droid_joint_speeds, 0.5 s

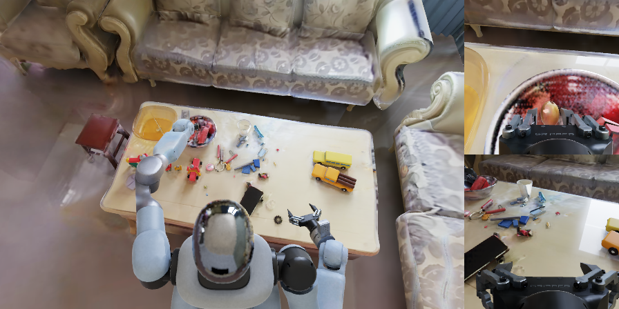R joints -113 77 72 137 20 -32 -38, 302 -327 153, 79 22 -57, 27 -96 0, 103. L joints -16 -75 72 -30 -109 30 -15, 825 201 35, 61 -3 -79, -4 -100 1, 38. Camera -114 -12 1373, 49 -1 -87, 0 -100 1

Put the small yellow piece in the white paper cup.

[0.27, -0.37, -0.24, -0.07, 0.15, -0.31, 0.34, 0.07, -0.14, 0.36, -0.08, -0.69, -0.14, 0.01, -0.40, 0.63]
